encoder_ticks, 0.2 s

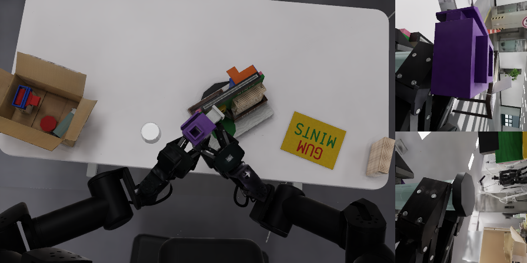R joints -40 -29 100 -73 143 57 22, 403 47 270, 60 75 28, -78 62 0, 48. L joints -11 46 -61 -110 34 -3 25, 399 45 206, 80 -53 -28, -55 -84 0, 29. Camera 130 17 1420, 22 3 -97, 14 -99 0
1589,1723,3183,1219,3674,2699,2298,48,1922,2575,1350,797,2438,2018,2328,29

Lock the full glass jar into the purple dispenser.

1592,1726,3182,1225,3673,2700,2297,3,1928,2565,1351,805,2434,2013,2333,0
